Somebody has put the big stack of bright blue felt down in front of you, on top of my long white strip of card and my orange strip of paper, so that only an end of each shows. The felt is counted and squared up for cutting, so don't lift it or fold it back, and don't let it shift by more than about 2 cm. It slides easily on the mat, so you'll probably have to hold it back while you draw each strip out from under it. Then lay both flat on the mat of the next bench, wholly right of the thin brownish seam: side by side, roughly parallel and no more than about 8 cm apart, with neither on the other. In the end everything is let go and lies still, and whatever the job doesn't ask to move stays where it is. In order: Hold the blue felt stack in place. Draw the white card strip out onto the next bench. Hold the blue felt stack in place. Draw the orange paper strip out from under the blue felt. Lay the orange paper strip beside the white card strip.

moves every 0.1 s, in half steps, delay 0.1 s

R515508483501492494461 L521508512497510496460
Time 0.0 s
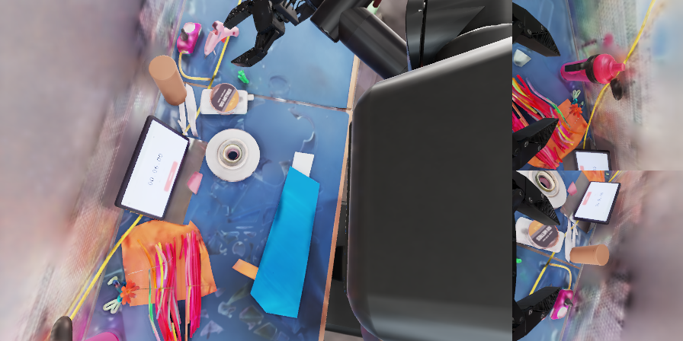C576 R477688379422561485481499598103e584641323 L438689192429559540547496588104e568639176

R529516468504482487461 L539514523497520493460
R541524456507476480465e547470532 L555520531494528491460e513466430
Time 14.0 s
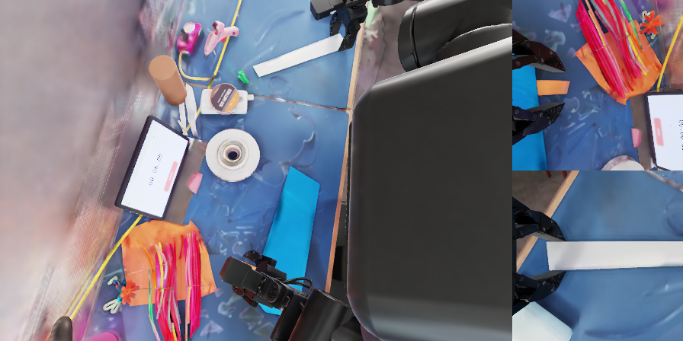C576 R564732415498600499464500593055e597613356 L489724243459589520544500590058e580634191

L494496499
L494496499
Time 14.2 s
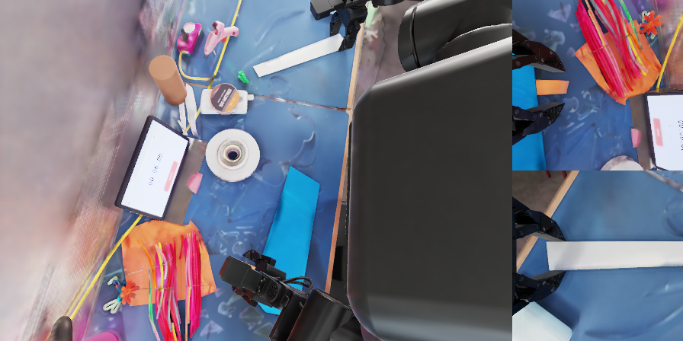C576 R564732415498600499464500593055e597613356 L489724243459589520544500590058e579635191

L494494501
L494496501
L496496501
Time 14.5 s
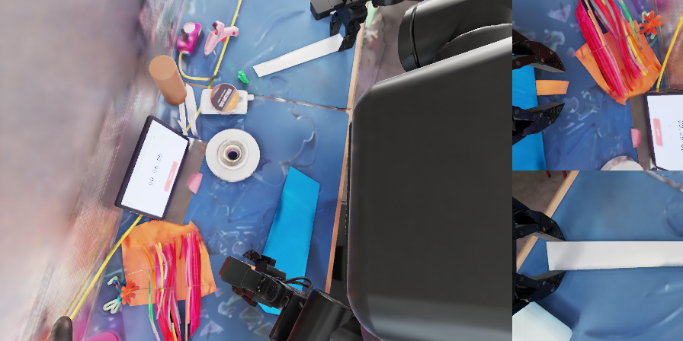C576 R564732415498600499464500593055e597613356 L489724243458589520544500590058e579635190

hold
hold
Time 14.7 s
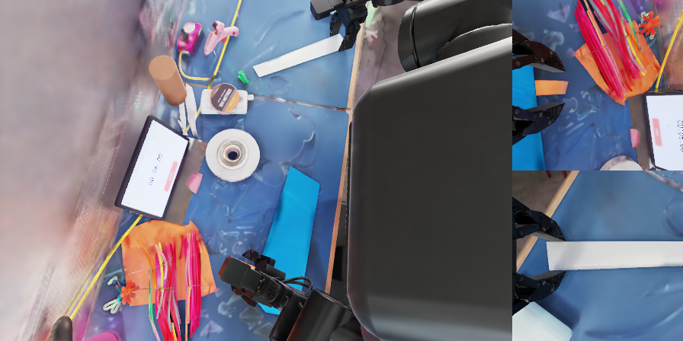C576 R564732415498600499464500593055e597613356 L488724243458589520544500590058e579635191

hold
hold
R500498500500500500514 L500500500500500500488
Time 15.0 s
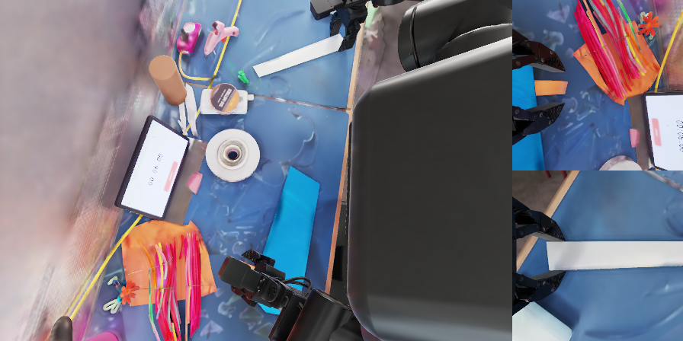C576 R564732415498600499464500593055e597613356 L488724243458588520544500590058e579635190

R500498500500500500514 L500500500500500500488
R495482483500498500512 L500500500500500500490
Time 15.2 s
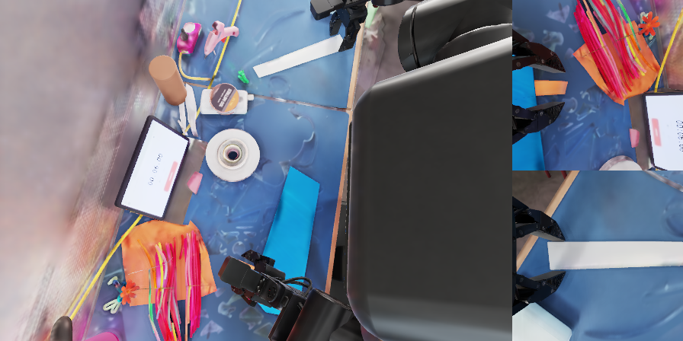C576 R563732415498600499464500593061e597613356 L488724243458588520544500590053e579635190

R491464465500498502505 Le484508468
R488468445499494504500 Le480510461
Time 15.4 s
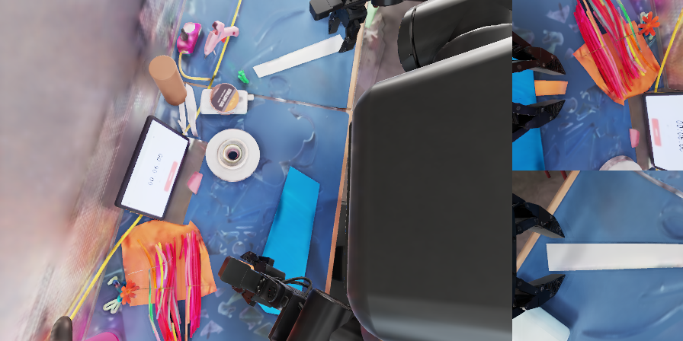C576 R562730413498600499463500593068e599612355 L488724243458589520543500590047e578635189

R490480435497492505500 L495500495
R487490431496492503500
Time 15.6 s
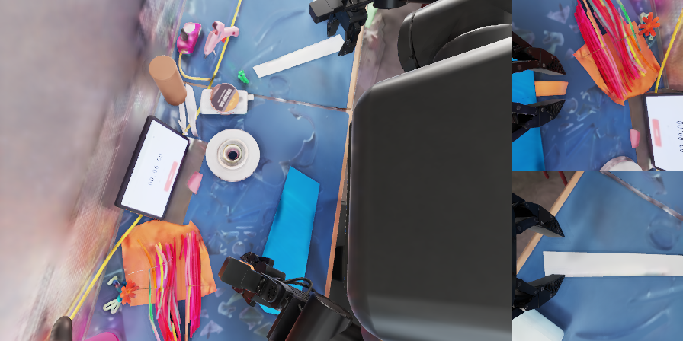C576 R560727407496600498461500592069e604610352 L488724242458588520544501590046e577636187

R486494434498492502500
R483498432499492504500 Le477508462
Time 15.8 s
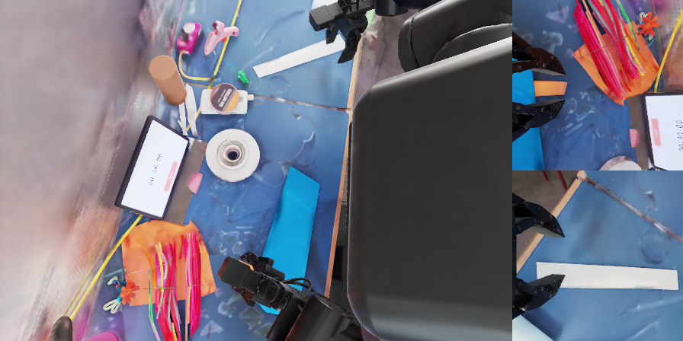C576 R559726400495600497459500591069e607609350 L488724243458588520544500590046e576636186

R485500430499492504500 Le473508456
R484500428499492504500 L495500493
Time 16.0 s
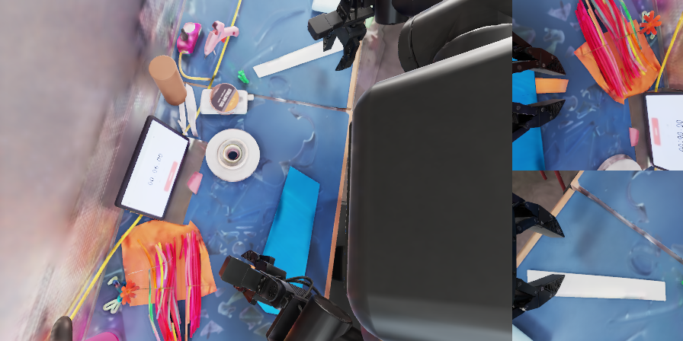C576 R557726394493600497457500590069e610609347 L488724243458589520543500590046e575636184

R482500428497492505500
R484500428496492503500 L504502501499498496500
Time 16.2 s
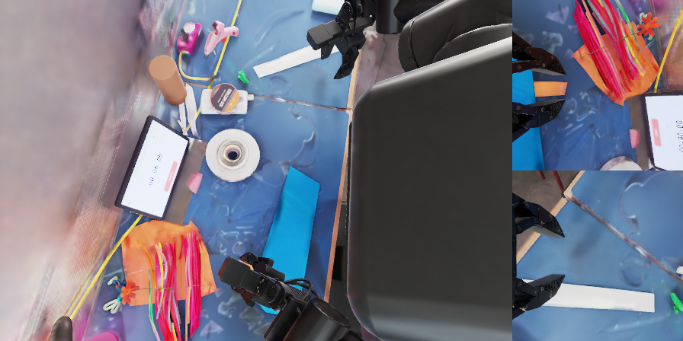C576 R554726386491600496454500589069e612609344 L488724242458588520544501590046e574637182

R485500430496492503500 L504504501496498491500e466516484
R482498428497492505500 L500502500496500491500e459520487
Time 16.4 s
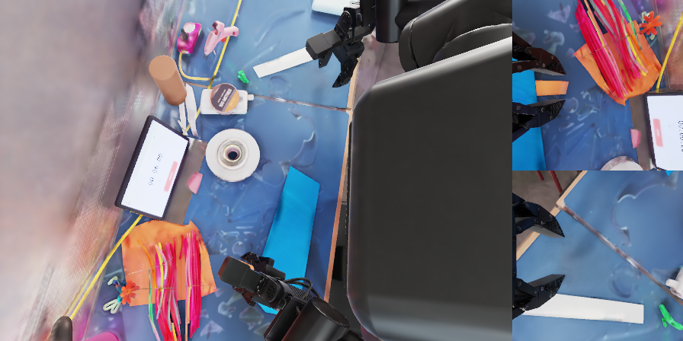C576 R553726379490599494452500588069e613609342 L489724243460590520543500590046e573637182

R485498430499492504500 L489502496495502493500
R484500428499492504500 L498504498494500489500
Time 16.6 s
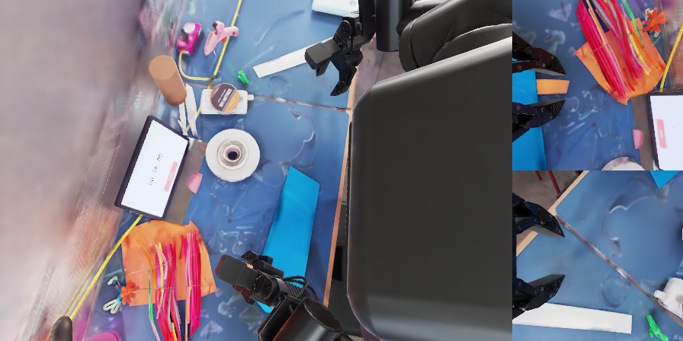C576 R550726373488599493449500586069e615609340 L489725243463591518544500590046e569639182

R484500426496492503500 L496502501494498489500
R482500426496492503500 L496502501496498491500e466516504
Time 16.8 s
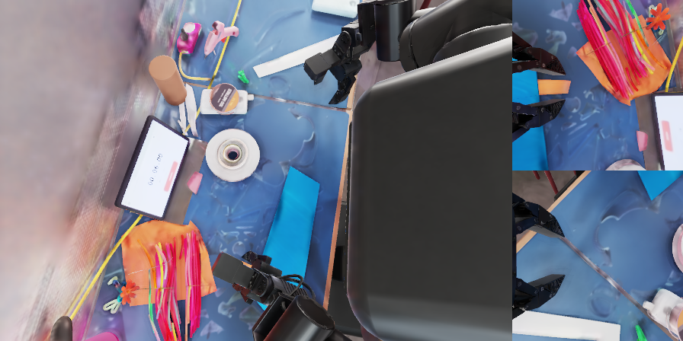C576 R549726365487599492447500585069e616609337 L489725243467593516544500590046e567640184

R481500428497492505500 L496502499496498491500e463516499
R482500428497492505500 L494506489492500491500
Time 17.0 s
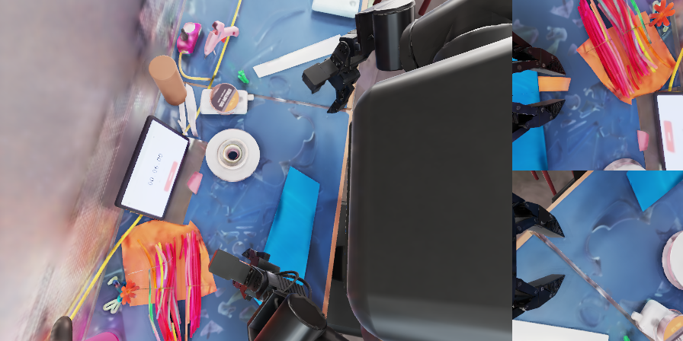C576 R546726358486599491445500583069e617609336 L489725244470594516543499590046e565642185

R485500430496494503500 L495504495494500491500
R482498428496492503500 L498502500496500489500
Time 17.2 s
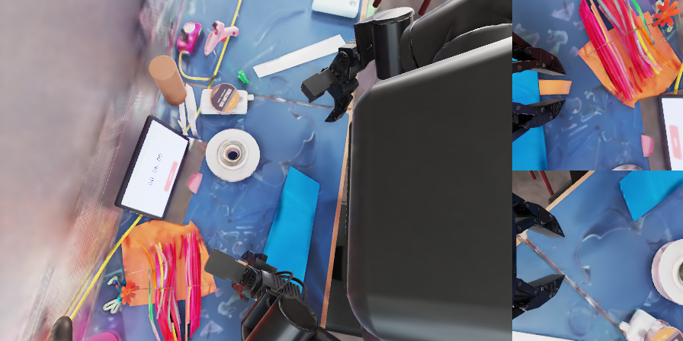C576 R545726351485598490443500582069e618609334 L489726243473595513543500590046e562643186

R480498426497492505500 L498502498494500489500e465514511
R480498426497492505500 L496502499494500491500e463512507
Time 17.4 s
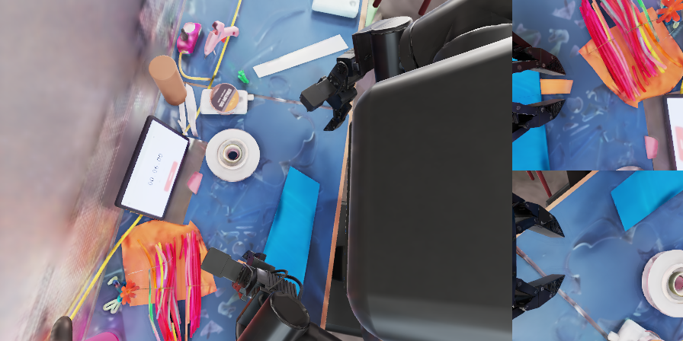C576 R543725345484598488440500580069e618610332 L490726243477597512543499590046e560644189

R482500426495492505500 L493504493494500491500
R481498428495492505500 L495504495494500491500
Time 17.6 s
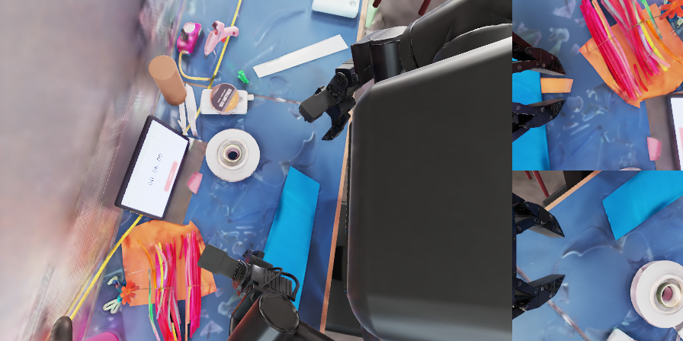C576 R541725337483598486438500579069e618610331 L490726243480598510543500590046e557645190

R479498429497492505500 L498502500494500491500
R477498429497492505500 L498504500494500489500
